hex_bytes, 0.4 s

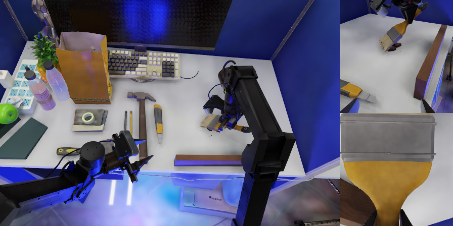R 307 740 402, 25 96 -16, 62 -3 79, 20. L -4 721 286, 86 22 45, 47 0 -89, 57. Camera 846, 9 86 51, 99 -10 0

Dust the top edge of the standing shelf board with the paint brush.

6BE3D054A6D29BA222FFF8008008008008008005B7
